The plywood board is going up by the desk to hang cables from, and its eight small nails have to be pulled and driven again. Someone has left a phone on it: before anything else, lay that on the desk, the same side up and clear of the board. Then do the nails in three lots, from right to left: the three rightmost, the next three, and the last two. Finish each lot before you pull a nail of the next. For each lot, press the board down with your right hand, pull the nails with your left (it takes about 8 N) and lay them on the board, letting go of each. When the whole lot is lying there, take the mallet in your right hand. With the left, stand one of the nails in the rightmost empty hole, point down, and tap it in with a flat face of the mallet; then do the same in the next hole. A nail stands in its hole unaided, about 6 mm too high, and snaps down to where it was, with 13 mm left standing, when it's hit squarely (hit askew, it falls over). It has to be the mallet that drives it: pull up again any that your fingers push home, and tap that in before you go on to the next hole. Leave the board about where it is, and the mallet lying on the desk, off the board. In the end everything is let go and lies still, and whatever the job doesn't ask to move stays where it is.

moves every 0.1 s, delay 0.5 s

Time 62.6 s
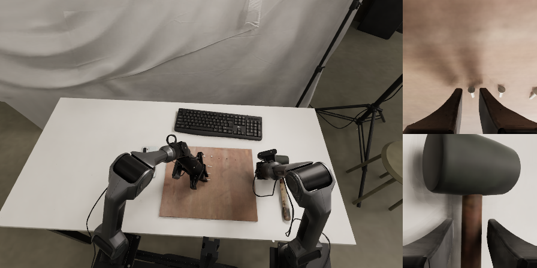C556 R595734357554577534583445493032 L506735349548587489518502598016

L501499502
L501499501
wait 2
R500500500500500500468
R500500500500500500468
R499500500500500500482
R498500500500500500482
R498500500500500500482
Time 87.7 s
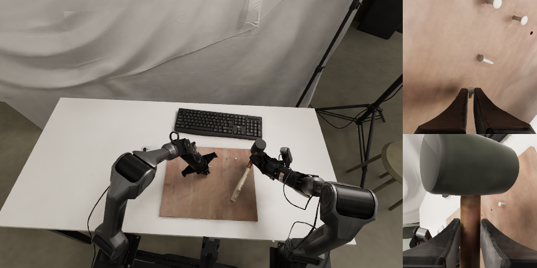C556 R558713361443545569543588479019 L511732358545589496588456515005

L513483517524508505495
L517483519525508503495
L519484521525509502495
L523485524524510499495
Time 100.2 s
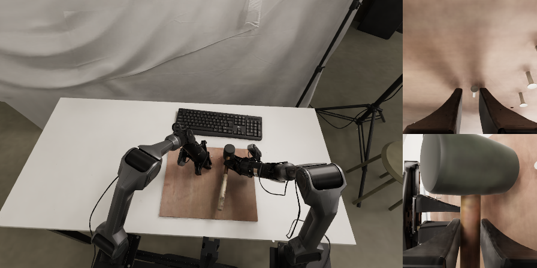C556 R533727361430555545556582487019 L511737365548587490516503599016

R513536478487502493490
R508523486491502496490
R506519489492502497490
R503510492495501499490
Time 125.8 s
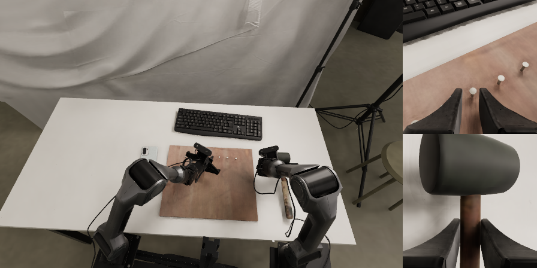C556 R596729357554577533583445492019 L516730375544562566583501444016

R497509502
R497509501
R497508501
R496506501502500503490
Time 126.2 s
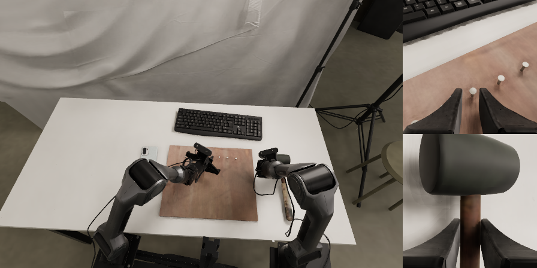C556 R596732356555577532582444492019 L516730375544562566583501444016

R496504501502500503490
R496504501502500503490
R496504501501501503490
R496504501501501503490
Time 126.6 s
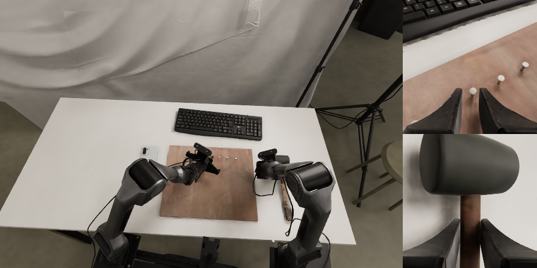C556 R596734356556576532582443494019 L516730375544562566583501444016

R496504501501501503490
R496504501501501503490
R497503501501501503514
R497503501501501503514
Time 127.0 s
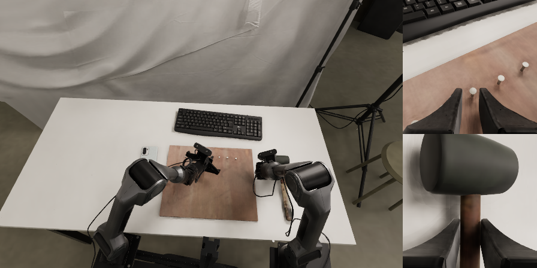C556 R596734356556576533582443494019 L516730375544562566583501444016

R497503500500501502511
hold
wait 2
R496489496 L502502502
R491479492 L505505504
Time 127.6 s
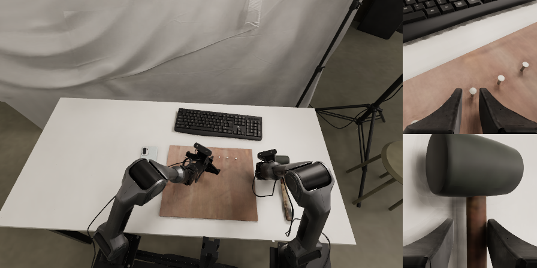C556 R595735357554577534584446491031 L516730375544562566583501444016

R487466490 L504506504
R485458489 L503507502
R487460490 L502506501
R487475490499499507468 L501503501
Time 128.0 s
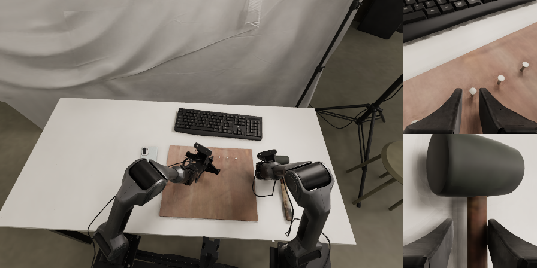C556 R595735357554577533583445493032 L516730375544562566583501444016

R485489491497497515468
R479497492496494520484
R474501491496491522500
R469503489497488522500
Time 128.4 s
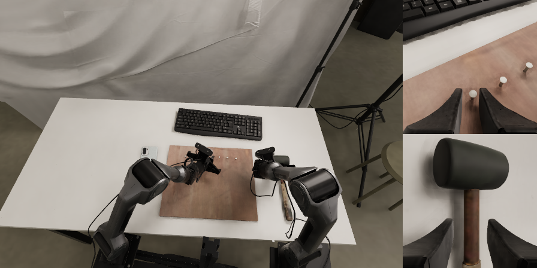C556 R590724354554577533583445493032 L517733376543562566583501444016

R465504487498485521500
R461505487500483519500
R457504487502482518500
R456504487503482517500
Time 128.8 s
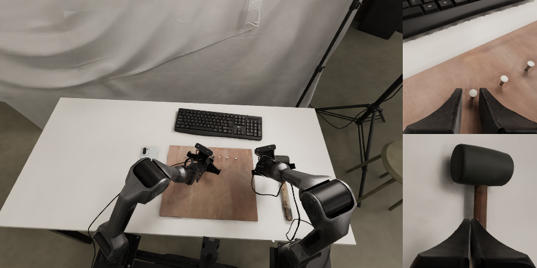C556 R583722353537587533592462499000 L517733376543562566583501444016

R454503487504481516500
R466501491504486511500
R466500491505486509500
R462501489507484508500
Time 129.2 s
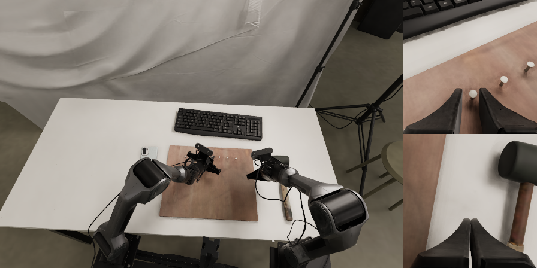C556 R570725349508593536597485517000 L517733376543562566583501444016

R468500491507486506500
R466500490508485507500
R463501490508483508500
R470501491506486507500
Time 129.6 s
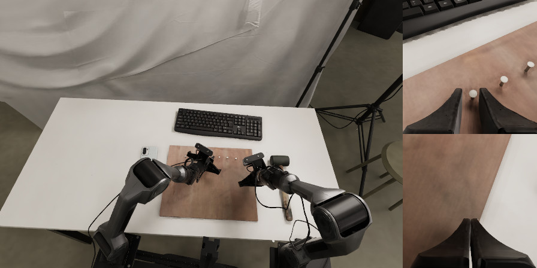C556 R560727347492592539595495531000 L517733376543562566583501444016

R469502490507486508500
R467504489509485510500
R482514483503489505500
R499522479497494498500
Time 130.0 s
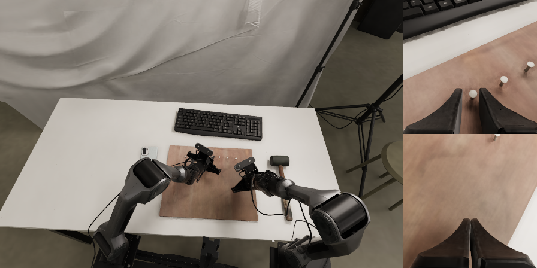C556 R548727345479588543588498547000 L517733376543562566583501444016

R511523480493498494500
R513520481493499494500
R512516483493500495500
R511515484494499495500
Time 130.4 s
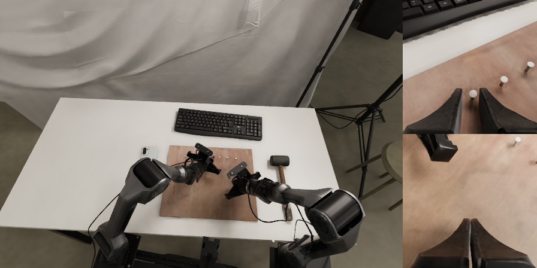C556 R538729342465582545580501560000 L517733376543562566583501444016

R511515483494499494500
R512515483494499494500
R511513485495499495500
R512513484494500495500
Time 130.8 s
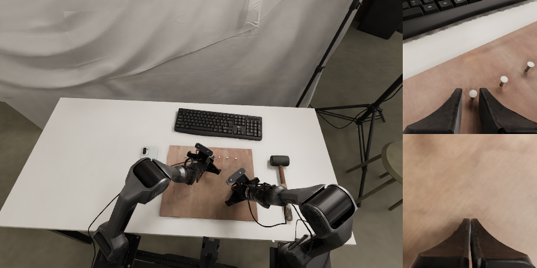C556 R541735337468586539580502560000 L517733376543562566583501444016

R513515482493500494500
R515516480492500493500
R516517479492500493500
R517518477491500492500
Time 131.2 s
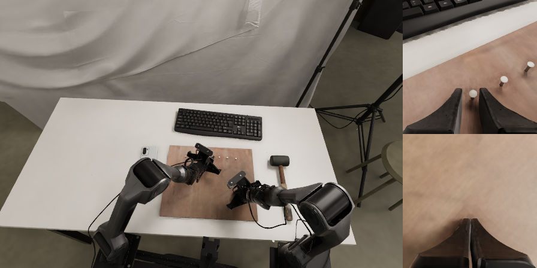C556 R542737335471589536579501561000 L517733376543562566583501444016

R518520476491500492500
R518520476491500492500
R518520476491500492500
R518519476491500492500
R518519476491500492500
R518520477491500492500
R518520476491500492500
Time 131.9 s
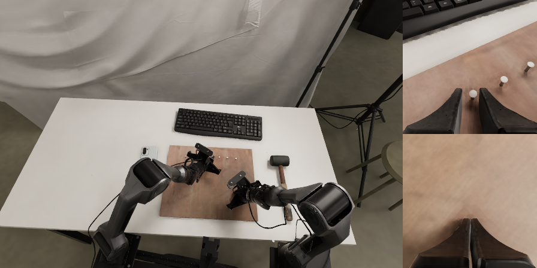C556 R542737335471589536579501561000 L517733376543562566583501444016

R518519476490500492500
R517519476490500492500
R518519476490500492500
R518519477490500492500
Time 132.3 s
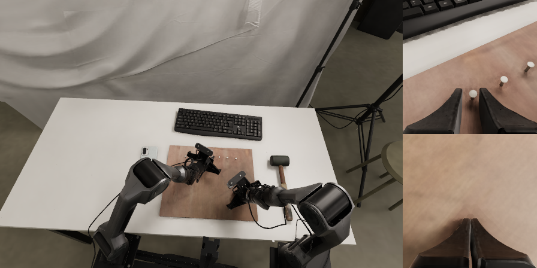C556 R542737335471588537579501561000 L517733376543562566583501444016

R518520477490500492500 L500500500500500499484
R518519476491500492500 L500500500500500499484
R518519476491499492500 L500501500500500500495
R518520476491499492500 L501501499500501500495
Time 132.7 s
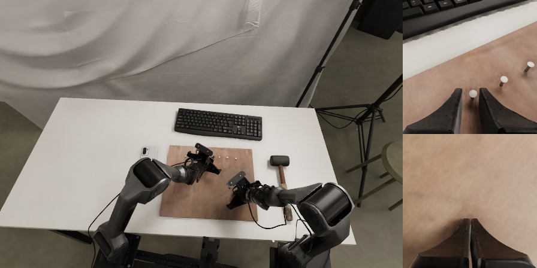C556 R542737335471588537580501561000 L517733376543562566583501444016

R518520476490499492500 L500501499500501500495
R518519476490500492500 L502493502502501498495
R518519476490500492500 L504485504504500497495
R518520477491500492500 L505476507506500495495
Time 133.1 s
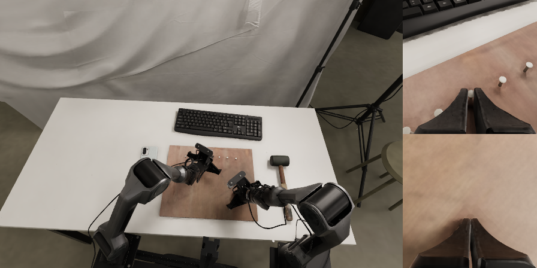C556 R542737335471588537580501561000 L517733376543562566583501444005

R518520477491499492500 L507467509509500494495
R518519477491499492500 L509455512512499491495
R517519476491499492500 L511443515515499489495
R517519476491500492500 L512434517517499488495
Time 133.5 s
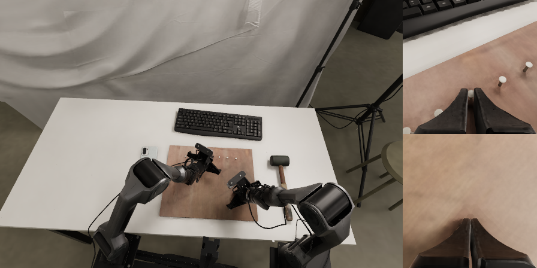C556 R542737335471588537580501560000 L517733376544561565583500444005

R518519476491500492500 L513426519519499486495
R518519476491499492500 L511442515515500489495
R518520476490500492500 L504475505506500495495
R518520476490500492500 L500493501
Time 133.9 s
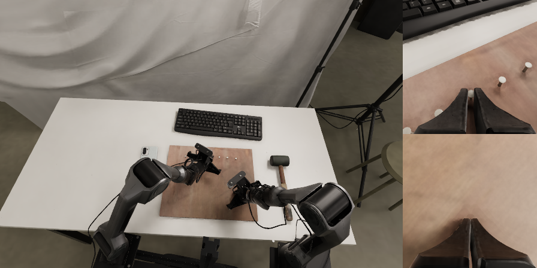C556 R542737335471588537580501561000 L517732376545560566583501444005

R518519477490500492500 L500495501
R518519477491500492500 L499495501
R518520476491500492500 L499495501
R518519476491499492500 L499496501
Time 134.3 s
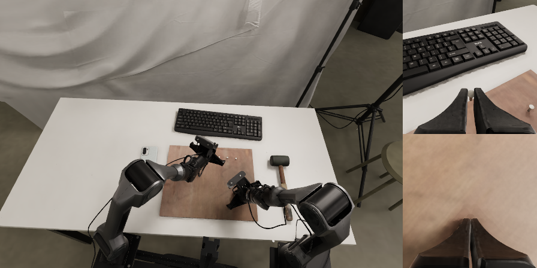C556 R542737335471588537580501561000 L522714380551542575583499444005

R517519476490499492500 L499497501
R517520476490499492500 L499498501
R518519476490500492500
R518519477491500492500
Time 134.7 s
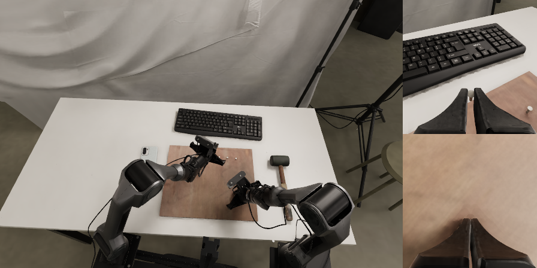C556 R542737335471588537580501561000 L522714380552542575583498444005

R518520476491500492500
R518519476491499492500
R518519476490499492500
R518519476490500492500
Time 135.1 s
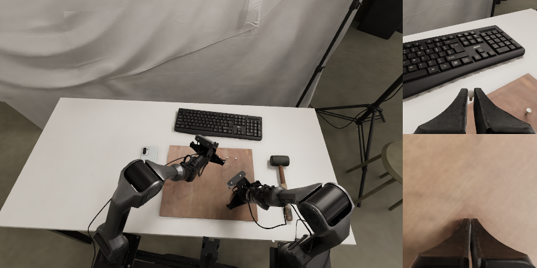C556 R542737335471588537580501561000 L522713380552541575583498444005

R518520476490500492500 L494497493492498502495
R518520477491500492500 L489494486485496504495
R518519476491499492500 L482494478479496504495
R518519476491500492500 L478498472477496503495
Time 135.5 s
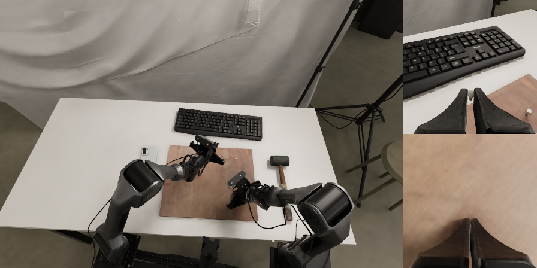C556 R542737335471588537579501561000 L522713381552541575583498444005

R518520476490499492500 L475504468475497502495
R518519477490499492500 L472510465474498502495
R518519476490500492500 L472515463474498502495
R518520476490500492500 L472517462474498502495
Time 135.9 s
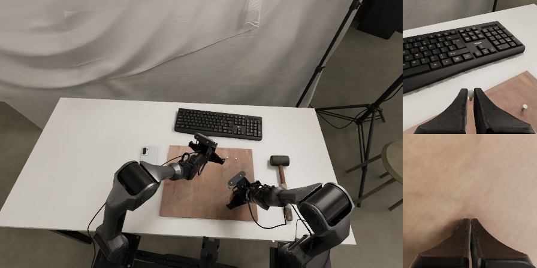C556 R542737335471588537580501561000 L518709377548553570585493447005

R518519477491500492500 L474519463474497502495
R518519477491500492500 L475520465474497501495
R518520476491499492500 L477522468474496500495
R518520476491499492500 L480523469474497499495
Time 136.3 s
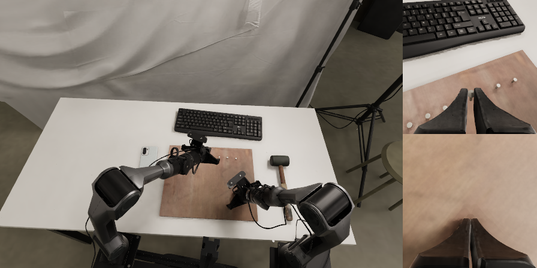C556 R542737335471588537579501561000 L511708370545569557586484452005

R518519476491499492500 L484525472474498498495
R518519476491500492500 L487526475474498498495
R518520476491500492500 L490529478474498497495
R518519476491499492500 L493530482474498496495
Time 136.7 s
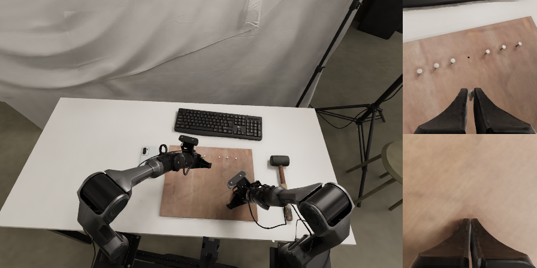C556 R542737335471588537580501561000 L502713361542582538588473461005

R518519476490500492500 L496529486475498494495
R518520476490500492500 L499528489477498494495
R518520476490500492500 L501521491483499495495
R518519476491500492500 L502512493478479496495
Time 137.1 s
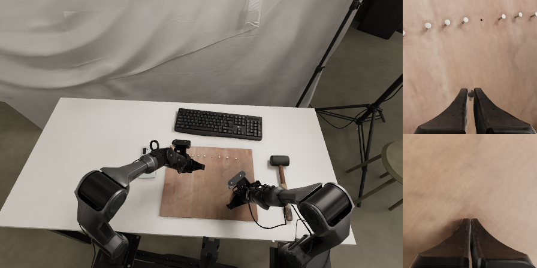C556 R542737335471588537579501561000 L496720355542589517589463473005

R518519476491500492500 L502506495472459498495
R518520476490500492500 L502504496465443499495
R518520476490499492500 L502505495463438499495
R518519476490500492500 L501505495462437499495
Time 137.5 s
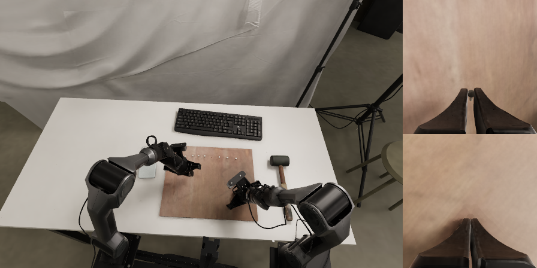C556 R542737335471588537580501561000 L494728353546589498588455486005

R518519476490500492500 L502505495462437499495
R518519476490500492500 L501506495462437500495
R518519477491499492500 L501506495462437500495
R518520476491499492500 L503510495473458500495
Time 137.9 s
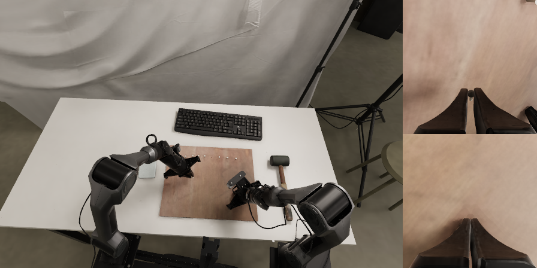C556 R542737335471588537580501561000 L493729353548588496575462554005

R518520476491499492500 L504515495484478500495
R518519476491499492500 L505517495493494500495
R518519476491500492500 L505516496496498500495
R518520476491499492500 L505515496
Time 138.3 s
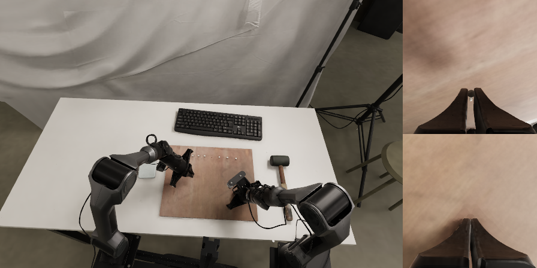C556 R542737335471588537580501560000 L491730352549587497525489596005

R518520476490499492500 L505515496
R517519476490499492500 L505515495
R517519476490500492500 L505514495
R518519477491500492500 L504511495
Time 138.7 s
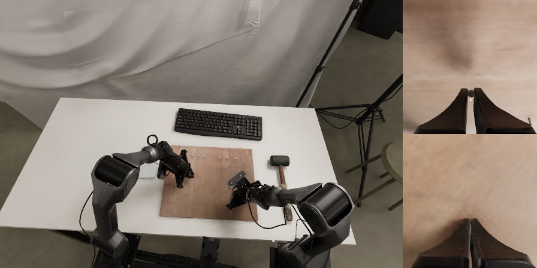C556 R542737335471588537580501561000 L491733351549587496506501600005

R518519477491500492500 L503509495
R518520476491499492500 L502508495
R518520476491499492500 L502508495
R518519476491499492500 L502508495
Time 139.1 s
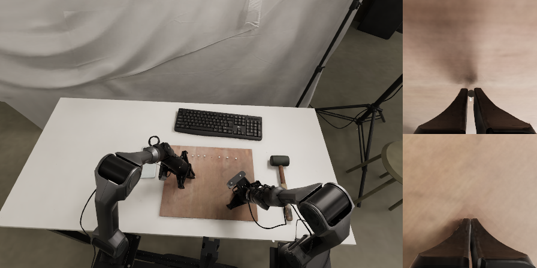C556 R542737335471588537580501561000 L492735351549587497506501600005

R518519476491500492500 L502507495
R518520476490500492500 L501506495
R518520476490500492500 L500504497
R518519476490500492500 L500503497
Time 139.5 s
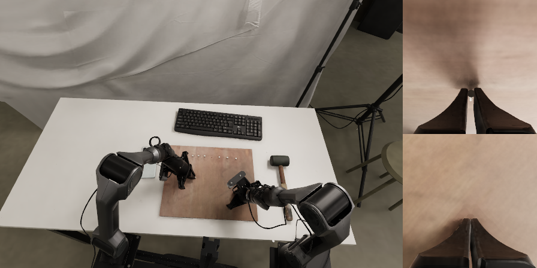C556 R542737335471588537580501561000 L493736351549587497506501600005

R518519477491500492500 L499503497
R518519476490499492500 L499503497
R518519476491499492500 L499503497
R518519476490500492500 L499503497
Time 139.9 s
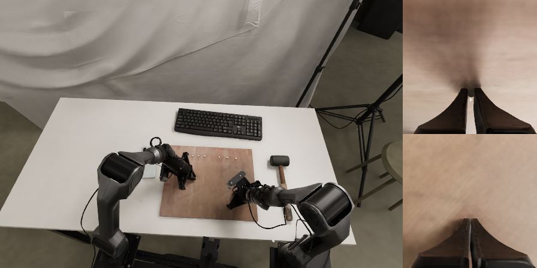C556 R542737335471588537579501561000 L493737351549587496506502600005

R518520476490500492500 L499502498
R518520476490500492500 L499502498500500500514
R518519476491499492500 L499502498500500500511
R518519477491499492500 L499502498500500500507
